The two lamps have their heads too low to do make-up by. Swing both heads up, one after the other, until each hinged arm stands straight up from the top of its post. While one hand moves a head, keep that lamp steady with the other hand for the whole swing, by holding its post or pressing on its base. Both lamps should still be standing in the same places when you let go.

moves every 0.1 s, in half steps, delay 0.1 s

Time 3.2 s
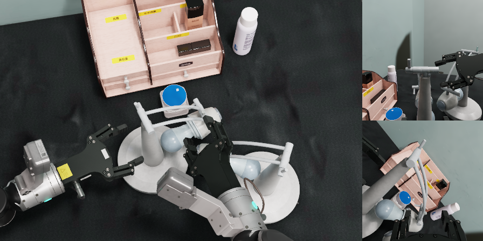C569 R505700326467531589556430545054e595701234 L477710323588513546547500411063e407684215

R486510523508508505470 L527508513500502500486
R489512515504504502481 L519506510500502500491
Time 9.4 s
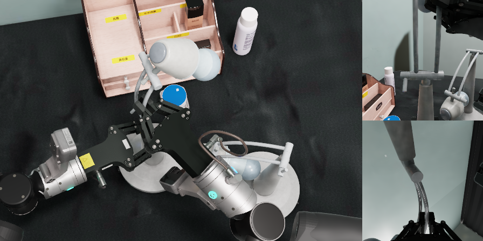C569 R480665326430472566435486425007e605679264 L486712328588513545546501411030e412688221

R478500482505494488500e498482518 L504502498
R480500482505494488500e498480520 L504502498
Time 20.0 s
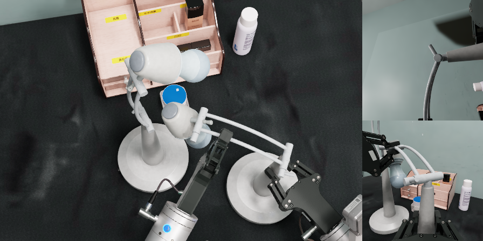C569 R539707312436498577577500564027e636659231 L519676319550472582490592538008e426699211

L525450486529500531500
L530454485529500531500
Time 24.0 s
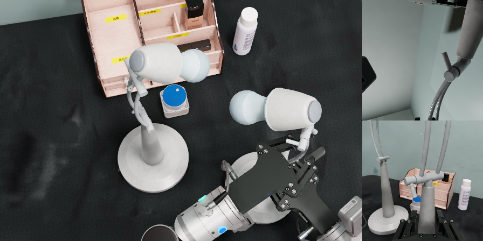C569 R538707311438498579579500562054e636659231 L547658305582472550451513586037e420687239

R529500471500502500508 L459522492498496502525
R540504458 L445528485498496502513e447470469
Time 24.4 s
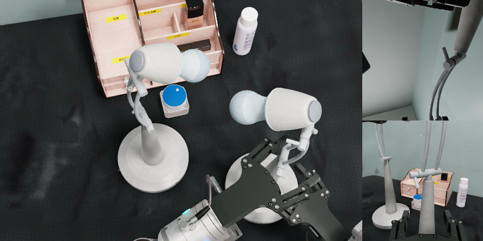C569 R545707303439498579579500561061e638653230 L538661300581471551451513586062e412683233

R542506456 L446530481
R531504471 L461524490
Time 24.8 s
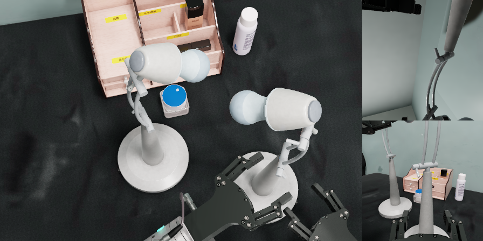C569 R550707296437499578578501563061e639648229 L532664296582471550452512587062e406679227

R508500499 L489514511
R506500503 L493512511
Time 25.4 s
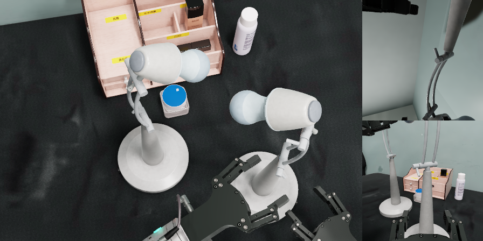C569 R551707295438499578578501562061e639647229 L531665296582472550451512586062e405679226

L495506506
L498504504
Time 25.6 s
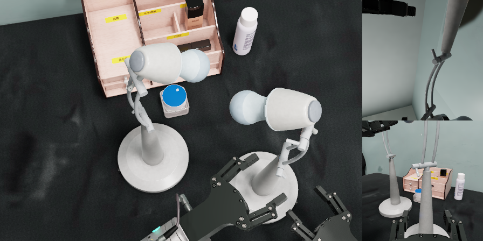C569 R551707296438499578578501562061e639647229 L530665297581472551451512586062e405679226

hold
hold
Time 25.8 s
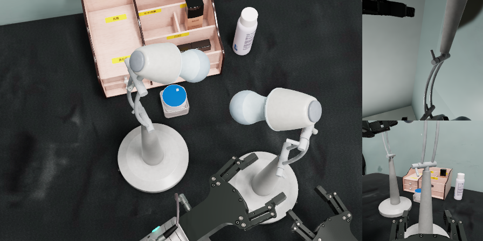C569 R551707296438499578578501562061e639647229 L530665297581472551450512586062e405679226

hold
hold
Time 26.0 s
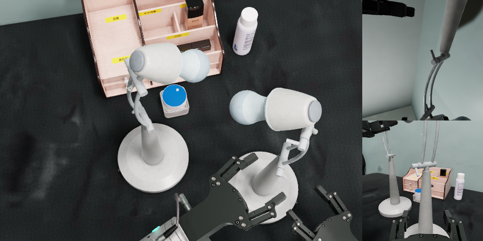C569 R551707296438499578578501562061e639647229 L530665297581472551450512586062e405679226

hold
hold
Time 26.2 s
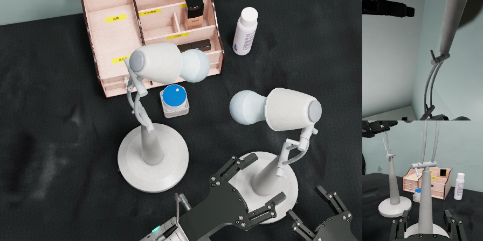C569 R551707296438499578578501562061e639647229 L530665297581472551450512586062e405679226

hold
hold
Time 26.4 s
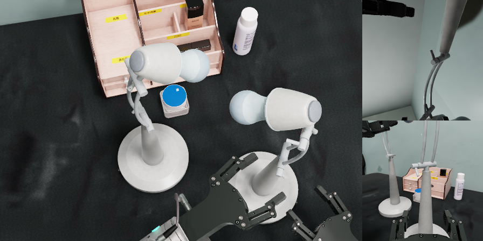C569 R551707296438499578578501562061e639647229 L530665297581472551450512586062e405679226

hold
hold
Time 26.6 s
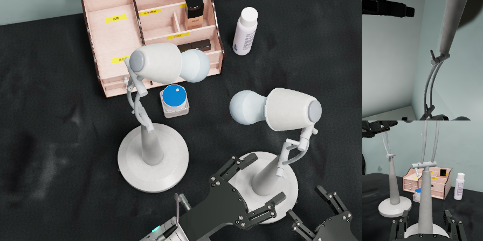C569 R551707296438499578578501562061e639647229 L530665297581472551450512586062e405679226

hold
hold
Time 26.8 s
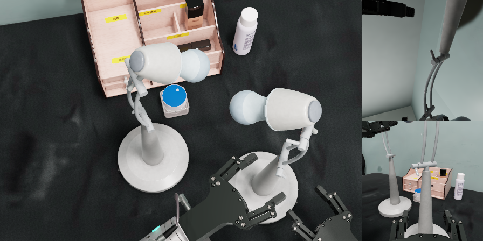C569 R551707296438499578578501562061e639647229 L530665297581472551450512586062e405679226

done
